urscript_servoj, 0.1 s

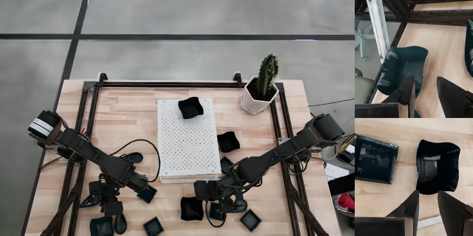R joints 26 99 66 -29 -2 -67, -187 -92 101, -24 40 -88, -2 91 42, 18. L joints -25 99 52 -57 47 144, -218 302 81, -60 44 -67, 80 38 -46, 19. Camera -305 24 1040, 43 0 -90, 1 -100 0
servoj([0.4592, 1.7340, 1.1519, -0.5103, -0.0427, -1.1734]) # right
rq_move(199) # right
servoj([-0.4403, 1.7250, 0.9134, -0.9907, 0.8246, 2.5164]) # left
rq_move(194) # left

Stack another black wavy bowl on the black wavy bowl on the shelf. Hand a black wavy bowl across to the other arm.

servoj([0.4644, 1.7480, 1.1508, -0.5010, -0.0423, -1.1865]) # right
rq_move(196) # right
servoj([-0.4558, 1.7308, 0.9209, -0.9899, 0.8103, 2.5152]) # left
rq_move(197) # left
